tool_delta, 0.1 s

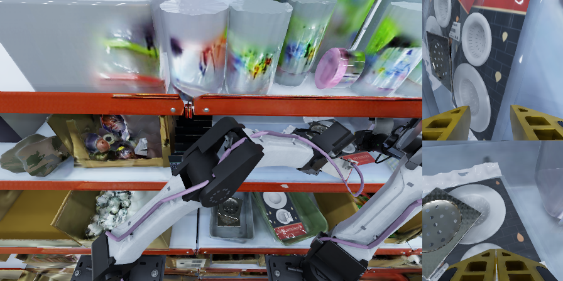R 534 481 499, 2 51 86, 100 2 -3, 0. L 349 500 413, 48 67 56, -32 73 -60, 32. Camera 874, 1 72 70, 100 -2 0

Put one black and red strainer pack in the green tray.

L497518511493498502501
